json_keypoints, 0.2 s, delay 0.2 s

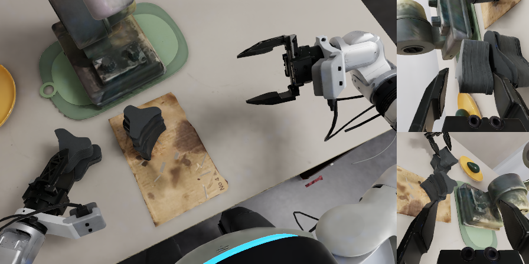R 279 -145 204, 20 97 -16, 75 -5 65, 69. L 300 184 86, 76 -54 -37, -30 21 -93, 49. Camera 75 24 681, 30 -12 -95, -38 -92 0
{"right": {"points": [254.8, -261.0, 223.3, 245.1, -142.8, 175.1, 312.3, -147.1, 233.4]}, "left": {"points": [209.0, 248.9, 130.2, 289.8, 191.6, 54.3, 310.5, 177.3, 118.3]}}

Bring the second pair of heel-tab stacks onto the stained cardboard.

{"right": {"points": [254.8, -260.9, 223.3, 244.6, -142.7, 174.6, 312.8, -147.0, 233.8]}, "left": {"points": [201.3, 253.5, 144.9, 274.8, 200.6, 57.8, 302.4, 181.9, 124.0]}}
